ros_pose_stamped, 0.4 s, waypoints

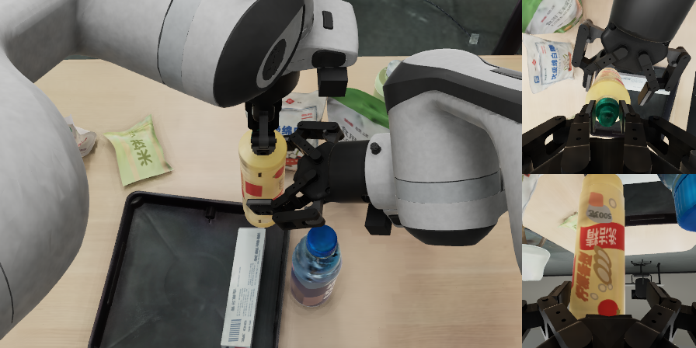R 464 -1 241, 22 86 -46, -97 25 0, 85. L 477 -1 323, 0 0 -100, -100 0 0, 26. Camera 104 2 905, 48 0 -88, 0 -100 0
right_pose: {position: {x: 0.4635, y: -0.0008, z: 0.2412}, orientation: {x: -0.522, y: 0.676, z: 0.318, w: 0.412}}
right_gripper: {position: 0.0848}
left_pose: {position: {x: 0.4770, y: -0.0010, z: 0.3234}, orientation: {x: 0.708, y: -0.706, z: -0.002, w: 0.001}}
left_gripper: {position: 0.0263}

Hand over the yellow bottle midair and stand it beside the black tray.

right_pose: {position: {x: 0.4781, y: 0.0051, z: 0.2336}, orientation: {x: -0.523, y: 0.674, z: 0.317, w: 0.414}}
right_gripper: {position: 0.0810}
left_gripper: {position: 0.0001}
